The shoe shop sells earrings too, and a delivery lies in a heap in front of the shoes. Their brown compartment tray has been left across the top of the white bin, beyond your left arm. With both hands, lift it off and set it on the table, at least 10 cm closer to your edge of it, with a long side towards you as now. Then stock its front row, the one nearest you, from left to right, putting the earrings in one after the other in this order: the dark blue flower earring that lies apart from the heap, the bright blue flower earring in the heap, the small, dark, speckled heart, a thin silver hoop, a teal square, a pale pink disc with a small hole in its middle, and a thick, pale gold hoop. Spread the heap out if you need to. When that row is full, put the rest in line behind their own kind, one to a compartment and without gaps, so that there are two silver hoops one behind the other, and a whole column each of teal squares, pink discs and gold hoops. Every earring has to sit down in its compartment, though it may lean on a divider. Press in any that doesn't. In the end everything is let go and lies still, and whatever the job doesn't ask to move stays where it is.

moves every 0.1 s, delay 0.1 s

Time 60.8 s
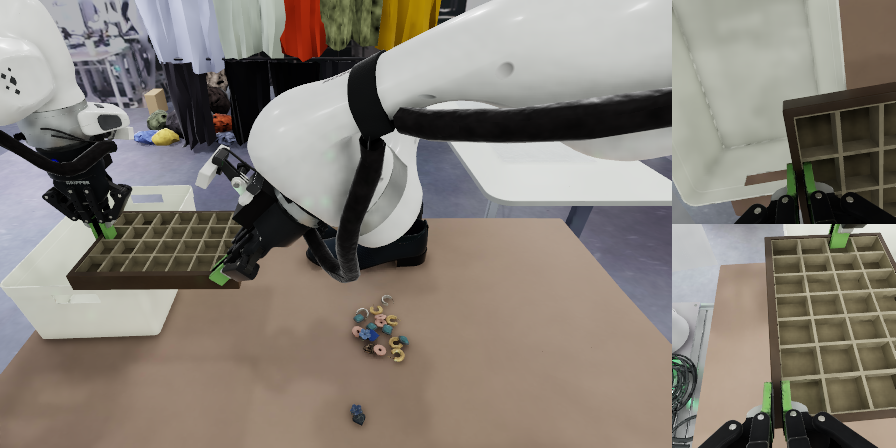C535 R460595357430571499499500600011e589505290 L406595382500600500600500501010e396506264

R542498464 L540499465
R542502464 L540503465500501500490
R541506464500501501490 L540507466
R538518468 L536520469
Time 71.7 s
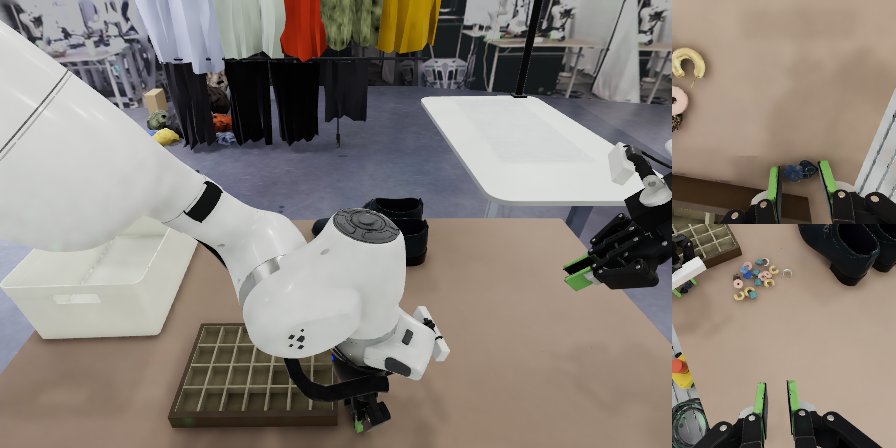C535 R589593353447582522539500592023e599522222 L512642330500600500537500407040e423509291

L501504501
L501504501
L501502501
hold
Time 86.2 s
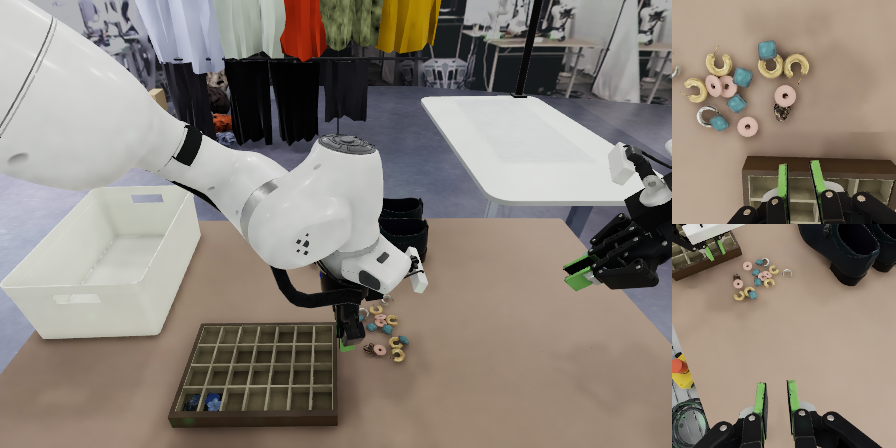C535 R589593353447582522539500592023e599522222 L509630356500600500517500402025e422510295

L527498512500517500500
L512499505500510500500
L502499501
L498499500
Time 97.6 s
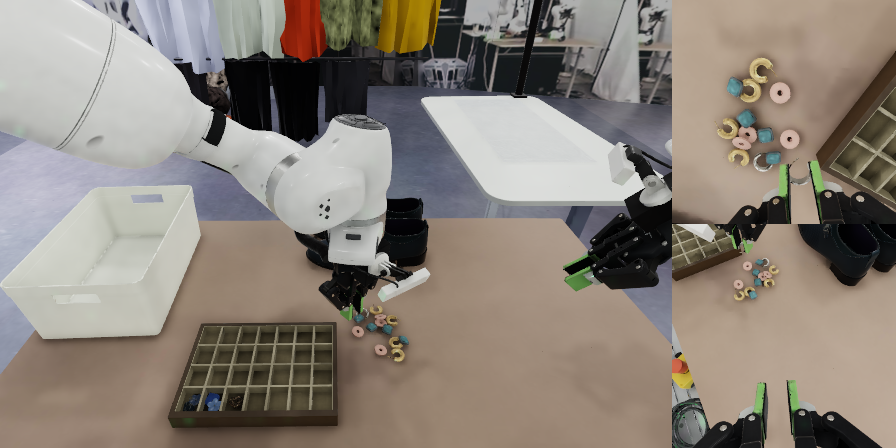C535 R589593353447582522539500592023e599522222 L508629368499600500425499434023e425513301

L454500455500507499490
L454499455500507499490
L454500455500508499490
L456499456500508499490
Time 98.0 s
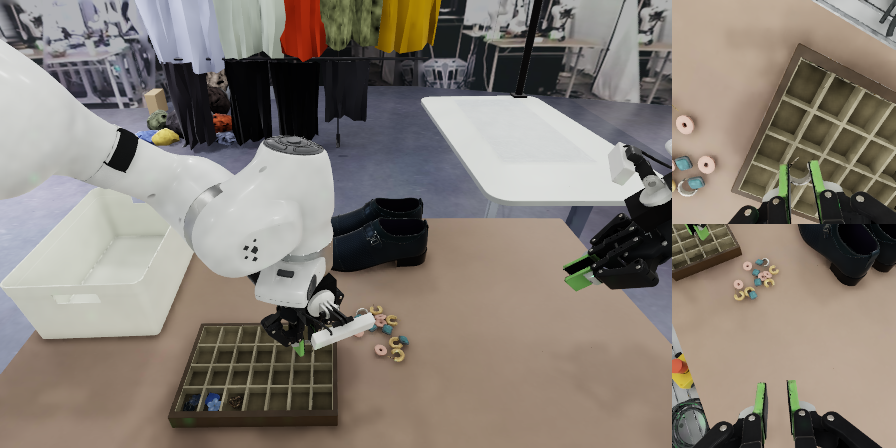C535 R589593353447582522539500592023e599522222 L489629350499600500417499444023e411506281

L463501463501508499490
L469502469501508500490
L482508482500506500490
L491513491499503499490
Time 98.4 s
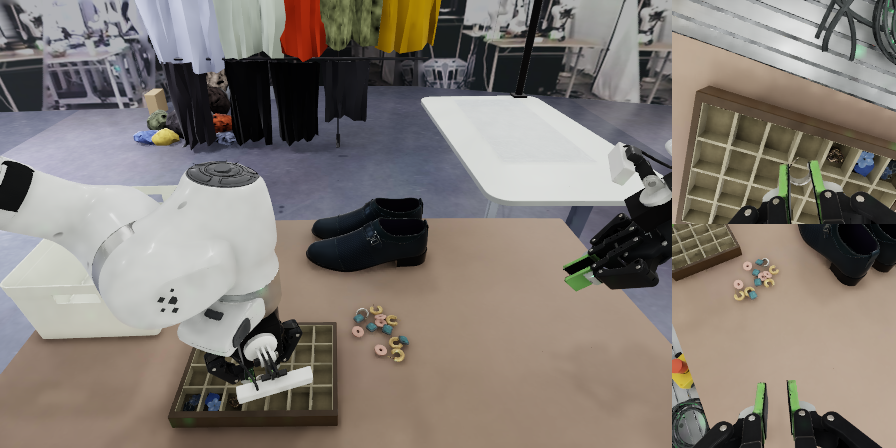C535 R589593353447582522539500592023e599522222 L475630335499600501411499454023e400505265

L499512499
L500509499
L501502500
hold
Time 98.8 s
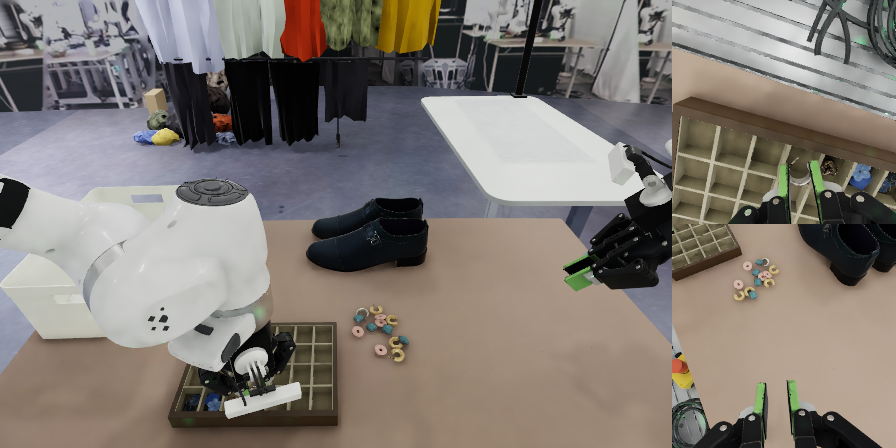C535 R589593353447582522539500592023e599522222 L473634334500600500411500455023e399505266

hold
hold
L501500500500500500514
L501500500500500500509
L500499500500500500509
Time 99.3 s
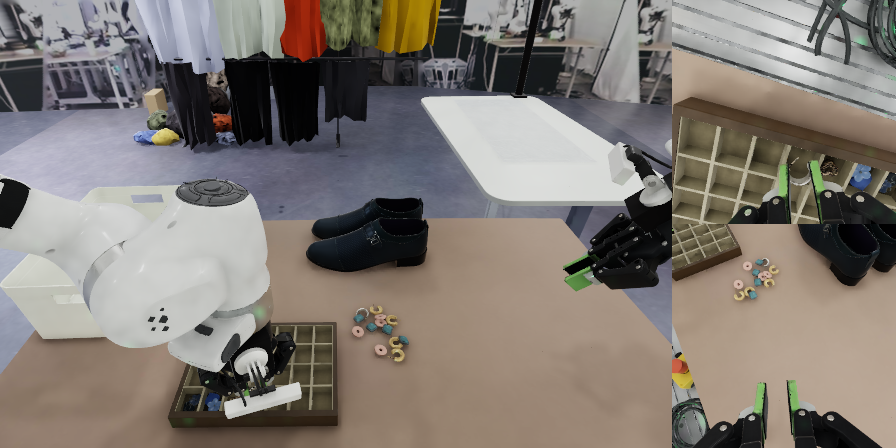C535 R589593353447582522539500592023e599522222 L474634334500600500411500455026e399505266

hold
L505490502500497500500
L510482504500493501500
L525485512500482501500
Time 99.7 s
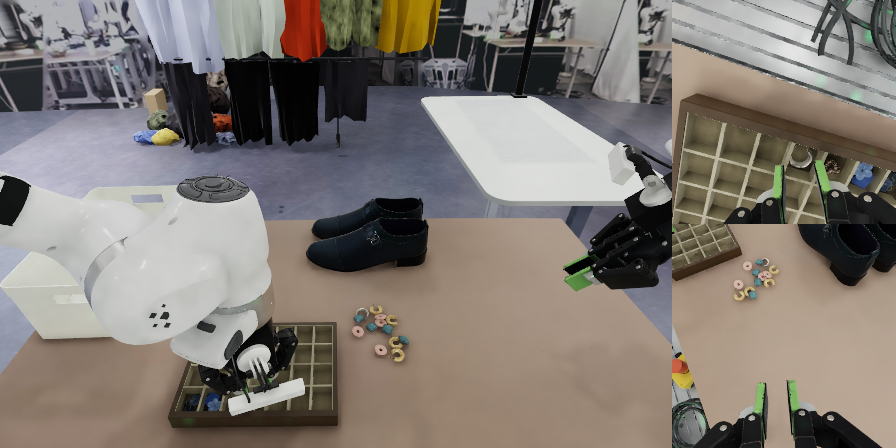C535 R589593353447582522539500592023e599522222 L475632335500600500412500452032e400505267

L536495518500474501500
L551504525500472501495
L558502529500472501495
L561499530500472501500
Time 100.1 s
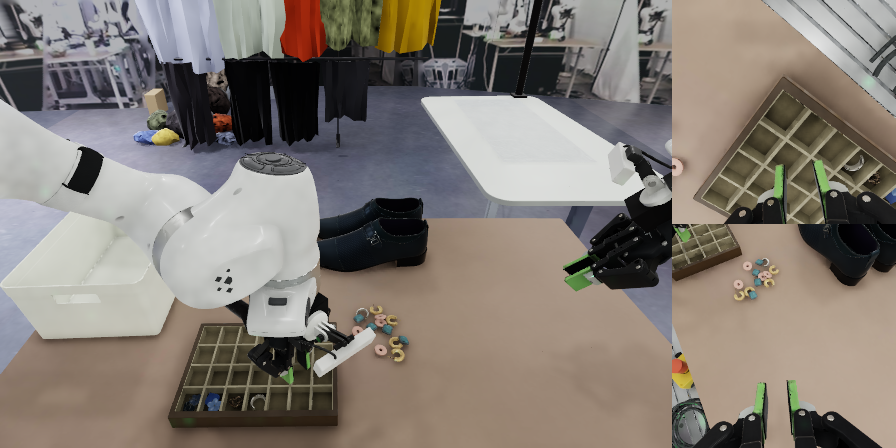C535 R589593353447582522539500592023e599522222 L488630341500600500432500427030e408505275

L559500529500472501500
L559501529500472501500
L559500529500472501500
L553499526500472501500
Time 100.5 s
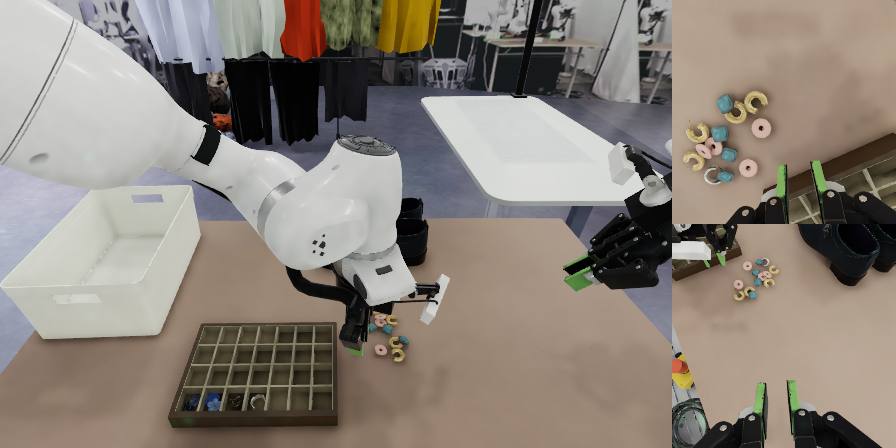C535 R589593353447582522539500592023e599522222 L516630355500600499474499403027e425511298

L547499524500472501500
L535499517500472501500
L528499514500472501500
L513499507500484500500
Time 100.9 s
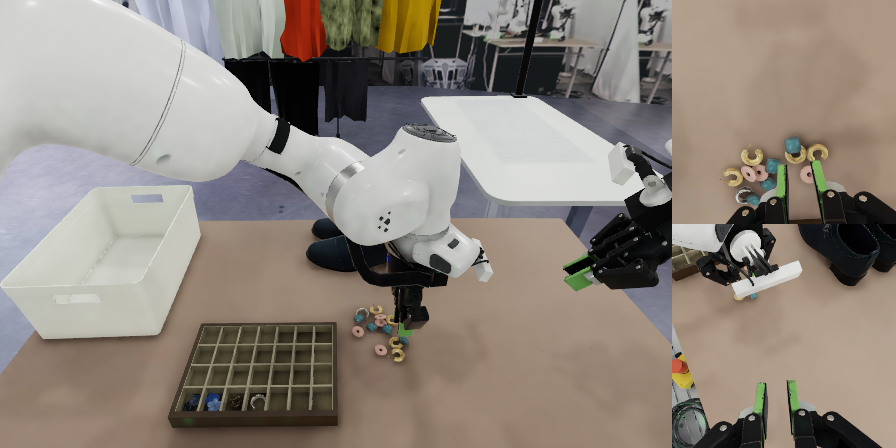C535 R589593353447582522539500592023e599522222 L534631364500600499517499401027e436520310

L504498502500496500500
L498498499
L499498499
L499498499
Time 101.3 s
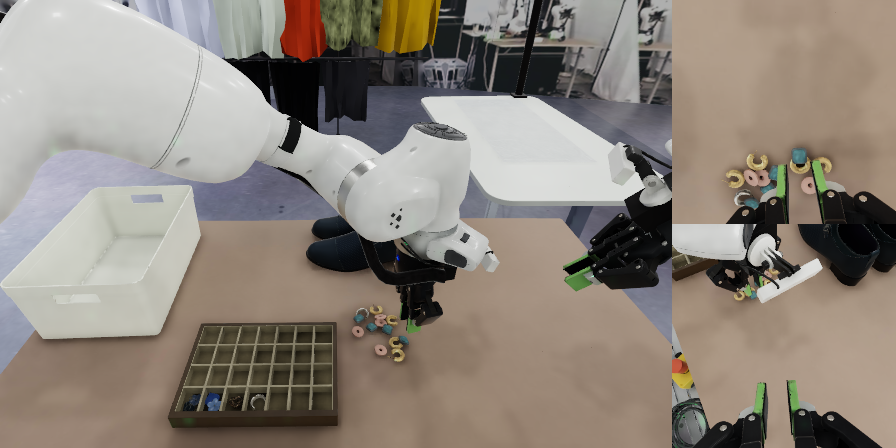C535 R589593353447582522539500592023e599522222 L536631365499600499525499403027e438522311

L499498499
hold
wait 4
L500510500
L500521500
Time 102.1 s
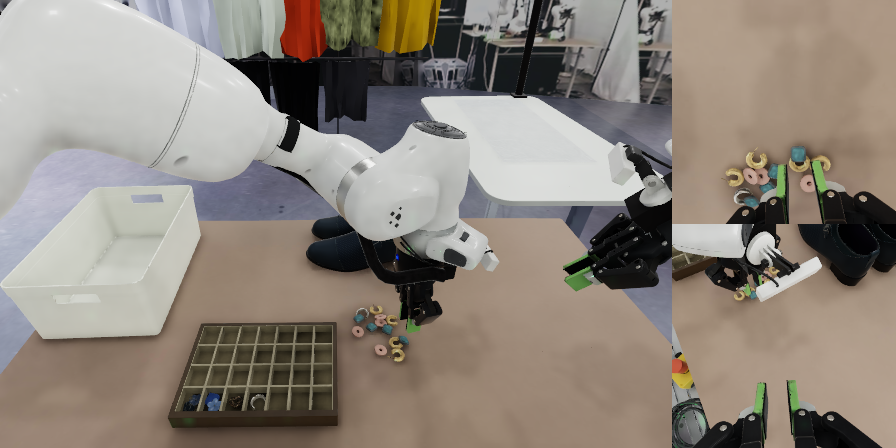C535 R589593353447582522539500592023e599522222 L536630365499600499525499403027e438522311

L501527500
L502524502
L501513502
L501509502
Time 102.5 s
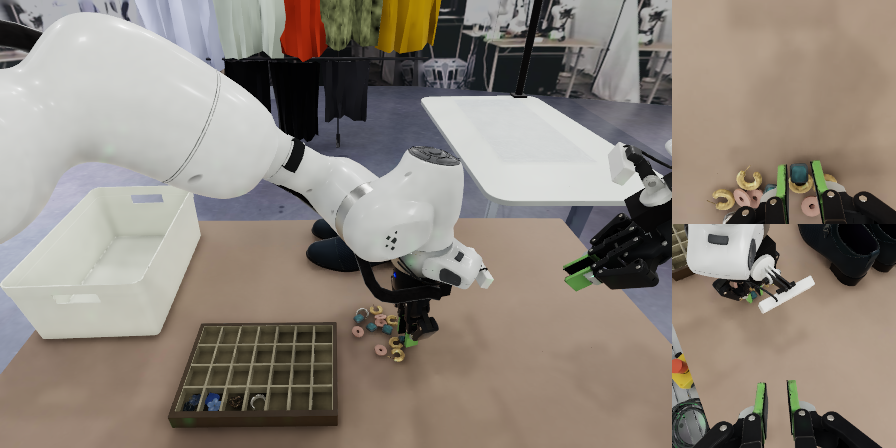C535 R589593353447582522539500592023e599522222 L536639365500600498525498403027e440524313

L501505501
L501503501
L501501501501500500473
L500501501501500500473
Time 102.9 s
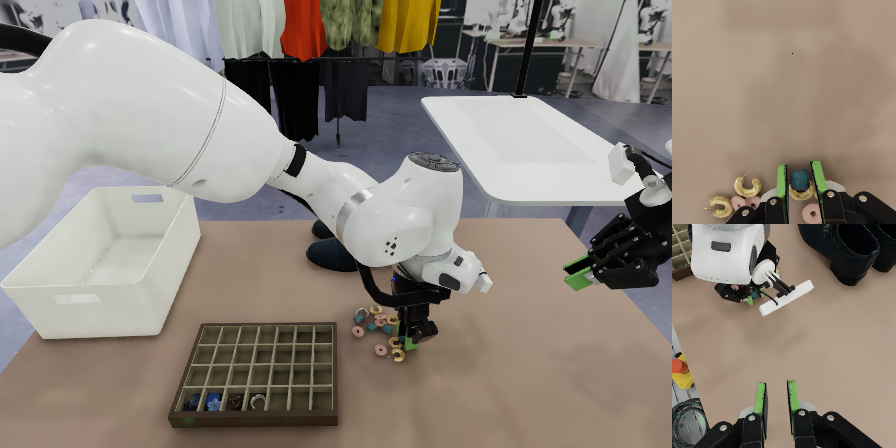C535 R589593353447582522539500592023e599522222 L536641365500600499525499403025e441525314

L500501500501500500476
L500501500500500500483
L500498500500500500483
L500494500500500500483
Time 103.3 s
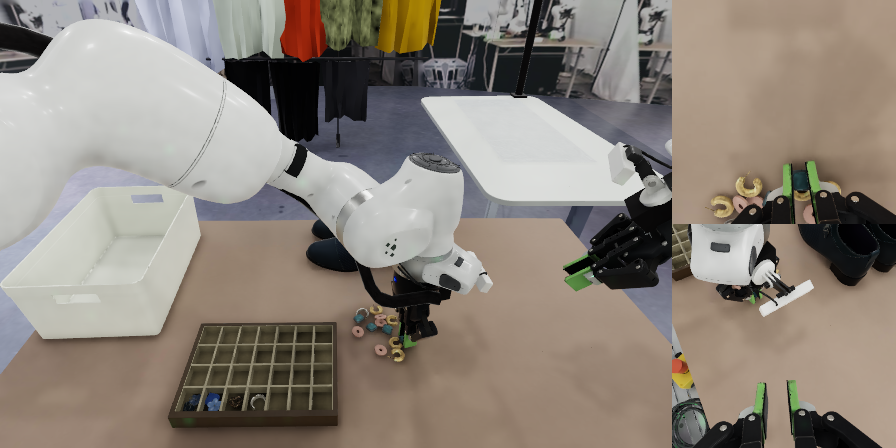C535 R589593353447582522539500592023e599522222 L536641365500600499525499403017e440525313

L500482500
L500472500
L500472499
L500478499
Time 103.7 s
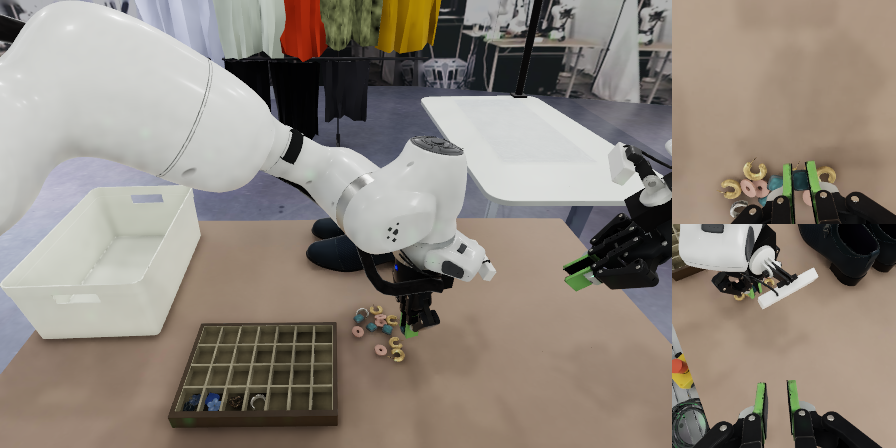C535 R589593353447582522539500592023e599522222 L536634365500600500526500403017e439523311

L500491499
L500496499
hold
hold
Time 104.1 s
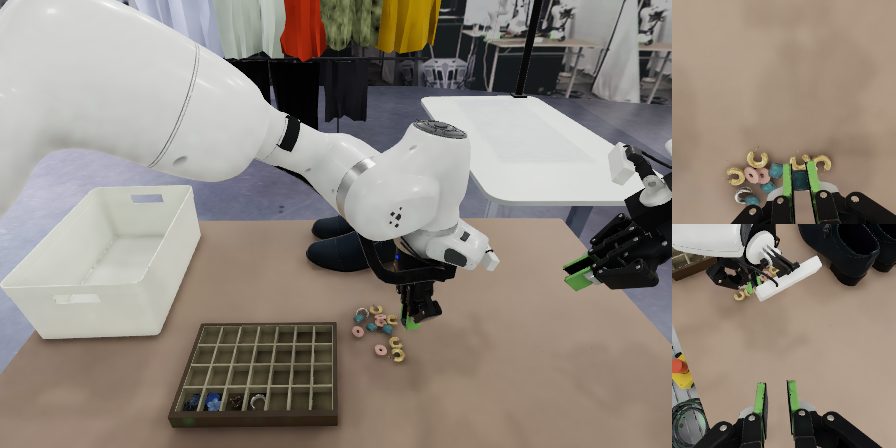C535 R589593353447582522539500592023e599522222 L536630365500600500525500403017e438522310

hold
hold
hold
L490499494
L481499489
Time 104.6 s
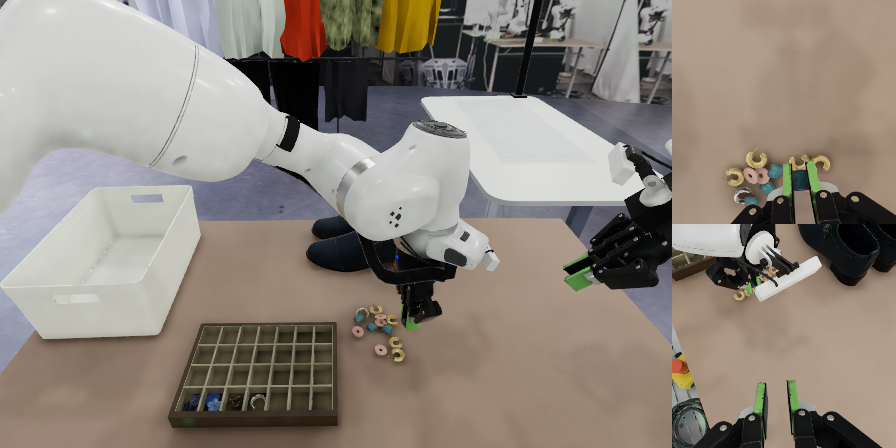C535 R589593353447582522539500592023e599522222 L536630365500600499525500403017e438522310

L467499481
L461499477
L453500472
L449499471
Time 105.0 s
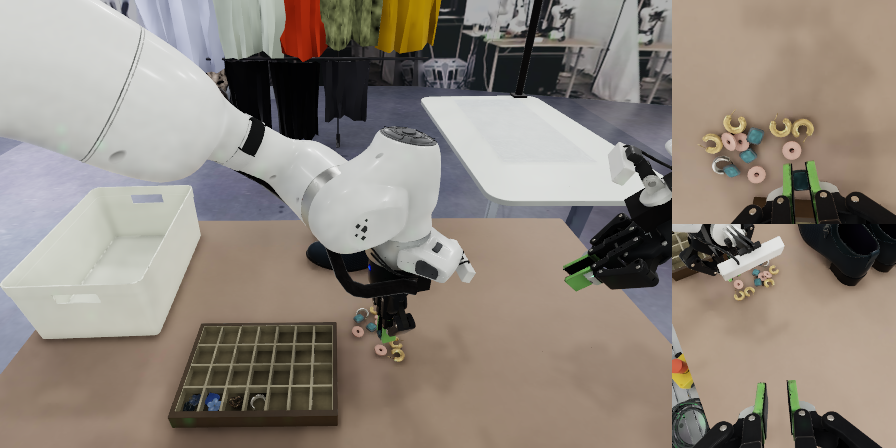C535 R589593353447582522539500592023e599522222 L522629357499600499525499403017e429514301

L447500469
L448500469
L449500470
L450499471
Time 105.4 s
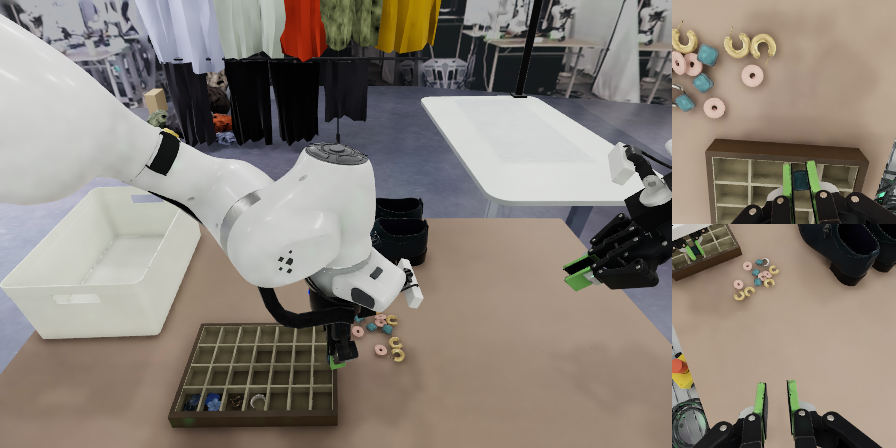C535 R589593353447582522539500592023e599522222 L501629344499600499525499403017e416507285

L458501476
L466503480
L481509488
L490512495
